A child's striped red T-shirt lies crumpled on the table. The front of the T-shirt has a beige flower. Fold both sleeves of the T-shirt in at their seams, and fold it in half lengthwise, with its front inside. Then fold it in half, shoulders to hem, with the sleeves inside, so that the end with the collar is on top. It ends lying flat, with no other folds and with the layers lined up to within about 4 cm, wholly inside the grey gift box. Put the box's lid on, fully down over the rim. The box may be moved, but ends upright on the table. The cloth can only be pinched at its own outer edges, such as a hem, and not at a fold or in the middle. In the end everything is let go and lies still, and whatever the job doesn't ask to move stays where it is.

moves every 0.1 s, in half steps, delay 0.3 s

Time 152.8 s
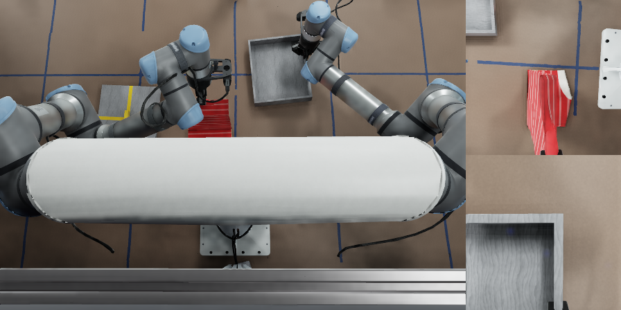C576 R567884451503600499600497508009 L472820377499598482504482402011

R229496412500504504491
R300494430
R294488420500504504491
R328488431
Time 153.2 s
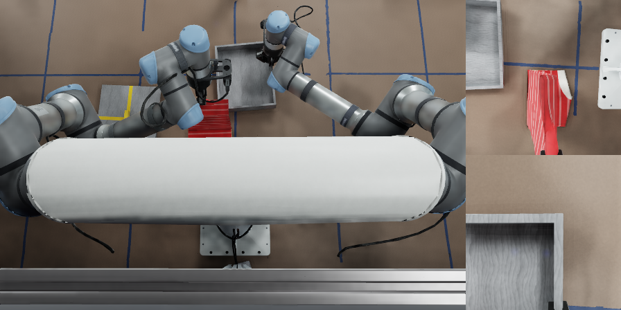C576 R533886444502600500600498506009 L472820377499598482504482402011

R375490448
R420492466
R457496480
R480498491
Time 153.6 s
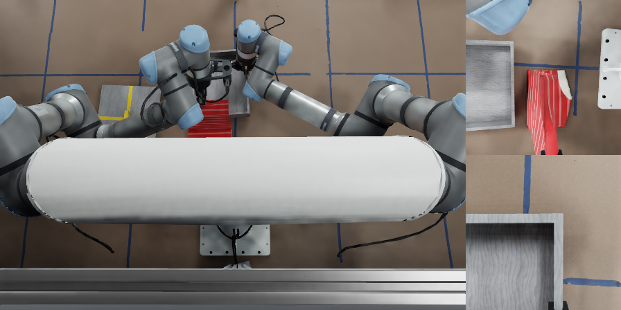C576 R508885435500600500600500504009 L472820377499598482504482402011

R490500497
R496500498
hold
hold
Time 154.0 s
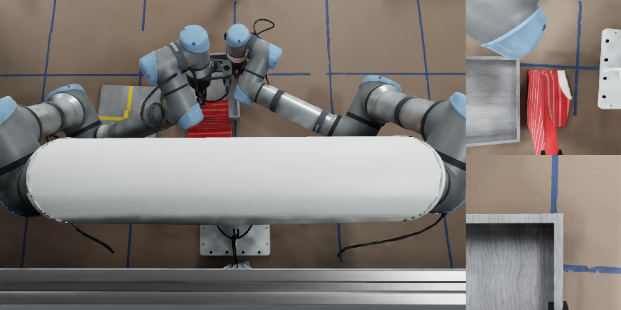C576 R501884432500600500600500504009 L472820377499598482504482402011

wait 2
R502506500
R502510502
R502516502
R500518500
R500518500
R500516500
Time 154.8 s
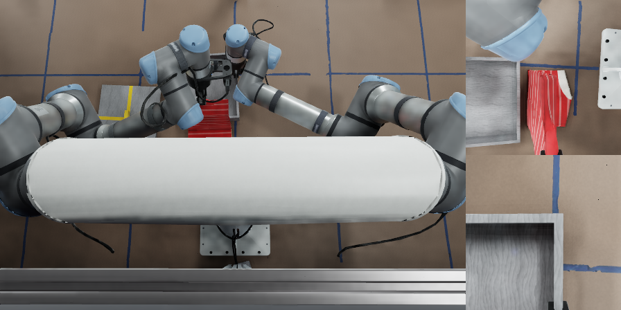C576 R501885432500600500600500504009 L472820377499598482504482402011

R498514500
R498512500
R498512500
R498510500500500502491
